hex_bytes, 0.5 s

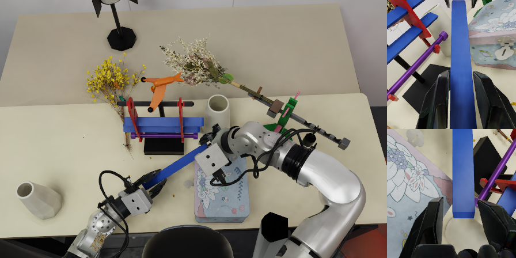R 23 738 325, -50 84 20, -55 -49 68, 33. L -85 779 271, 72 13 68, 54 50 -67, 22. Camera 864, 0 89 46, 100 1 0

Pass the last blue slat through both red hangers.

7FE7F77FE7F97F281FFFF8017FF7FF800800800FFF
